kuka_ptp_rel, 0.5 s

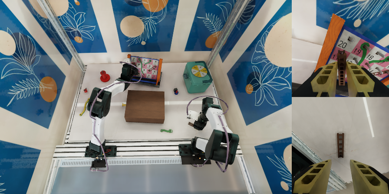R joints -14 69 37 -58 0 -74, 157 -347 55, -1 -1 -100, 86 -51 0, 40. L joints -21 123 86 18 -8 -29, 586 95 165, 92 -21 -33, -5 -90 42, 17. Camera -146 7 973, 50 0 -87, -2 -100 -1

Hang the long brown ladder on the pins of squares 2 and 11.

R: GRIP(40.1)
L: PTP_REL {A1 0.07, A2 1.00, A3 1.30, A4 -0.32, A5 0.08, A6 0.02}
L: GRIP(0.0)
